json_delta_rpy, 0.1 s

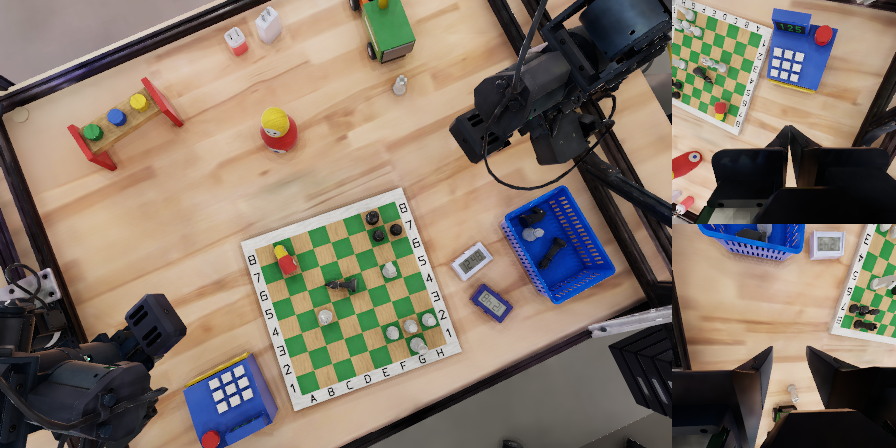R -31 -266 108, -7 19 -98, -10 97 20, 37. L -110 270 143, -13 -22 -97, -28 94 -18, 0. Camera -115 16 704, 10 -5 -99, -42 -91 0

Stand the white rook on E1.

{"right": {"position": {"x": 5.9, "y": 0.6, "z": -0.1}, "rotation": {"roll": 0.0, "pitch": 0.4, "yaw": -3.8}, "grip": 0.47}}
